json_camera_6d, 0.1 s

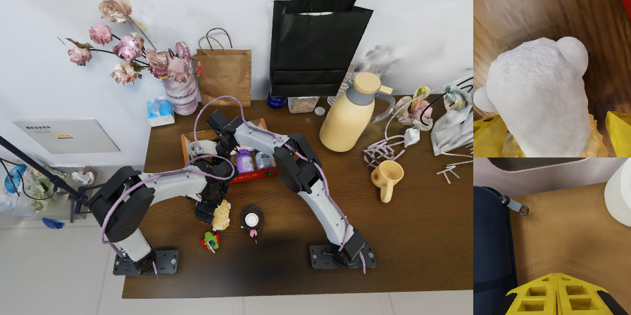R -86 15 1028, -42 48 77, -9 -87 49, 0. L -80 172 930, 2 50 87, 38 -80 46, 79. Camera 919, -2 -49 -87
{"right": {"position": [-0.086, 0.015, 1.028], "rotation": [-0.901, -0.137, -0.411, -0.092, -0.867, 0.490], "gripper": 0.000}, "left": {"position": [-0.080, 0.172, 0.930], "rotation": [-0.923, -0.324, 0.207, 0.384, -0.803, 0.457], "gripper": 0.079}}

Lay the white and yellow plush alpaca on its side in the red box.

{"right": {"position": [-0.084, 0.016, 1.016], "rotation": [-0.904, -0.123, -0.409, -0.106, -0.863, 0.494], "gripper": 0.000}, "left": {"position": [-0.080, 0.172, 0.930], "rotation": [-0.923, -0.324, 0.207, 0.384, -0.803, 0.457], "gripper": 0.080}}
